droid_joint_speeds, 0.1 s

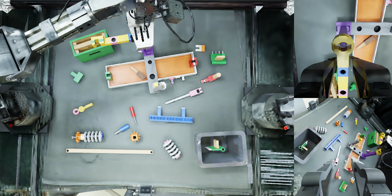R joints 12 -66 32 -7 78 147, -8 -304 340, -3 70 -71, 71 51 48, 32. L joints 27 32 -37 0 94 16, 231 26 170, 1 0 -100, -98 -18 -1, 20. Camera -5 -7 717, 7 1 -100, 1 -100 0

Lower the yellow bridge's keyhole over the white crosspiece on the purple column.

[-0.12, -0.04, 0.03, 0.08, -0.05, -0.08, 0.50, 0.00, -0.01, 0.11, 0.00, -0.10, 0.03, 1.00]
